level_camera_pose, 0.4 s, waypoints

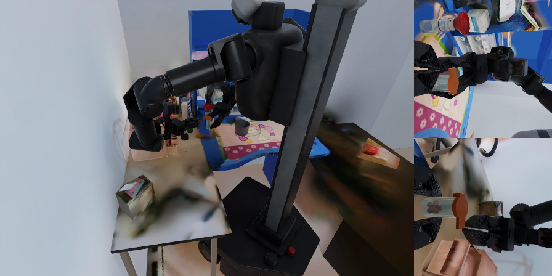R 9 648 1020, -56 31 -77, -81 0 59, 30. L -42 614 1012, 77 14 63, 63 -1 -77, 0. Camera 795, 0 58 81, 100 0 0
R502662505444531423419500559030 L489653503577514563563499423000

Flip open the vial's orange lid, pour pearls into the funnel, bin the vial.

R502662505444531423420500559000 L494654507577514562563499422000
